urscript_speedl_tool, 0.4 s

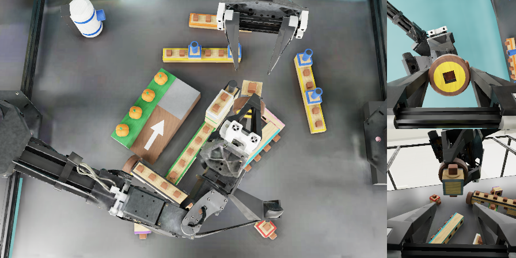R 82 538 254, -17 12 -98, -98 6 18, 50. L 68 531 166, 50 13 86, -23 97 -1, 51. Camera 774, -4 97 25, 100 4 0

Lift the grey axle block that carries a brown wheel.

speedl(in_tool([0.001, 0.000, 0.000, 0.00, 0.00, -0.01]), a=5) # right
rq_move(46) # right
speedl(in_tool([0.000, 0.000, 0.000, 0.00, 0.00, 0.00]), a=5) # left
rq_move(213) # left
